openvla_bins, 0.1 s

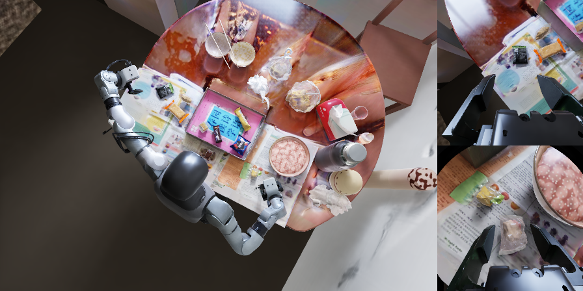R 226 172 1280, -6 -48 87, 95 -29 -9, 61. L -341 -264 1208, 49 -12 86, 37 93 -9, 72. Camera 1320, 0 -12 -99

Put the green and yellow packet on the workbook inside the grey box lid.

128 127 120 128 129 128 213 128 128 128 128 128 128 225
